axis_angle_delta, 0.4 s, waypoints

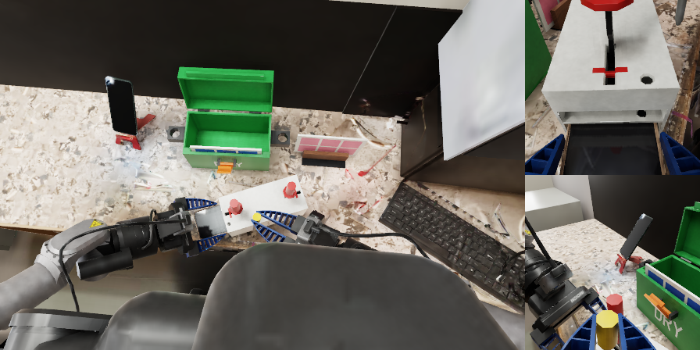R 214 29 242, 39 89 -22, 90 -42 -10, 16. L 226 142 66, 34 -82 -46, -93 -38 0, 75. Camera 125 17 914, 26 2 -97, 8 -100 0

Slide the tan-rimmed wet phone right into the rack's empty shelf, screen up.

right position: 0.0 0.0 0.0; rotation: 0.19 0.86 -0.47 1.0; gripper: 0.0
left position: 0.0 -0.4 0.0; rotation: -0.59 0.09 0.80 0.1; gripper: 5.5
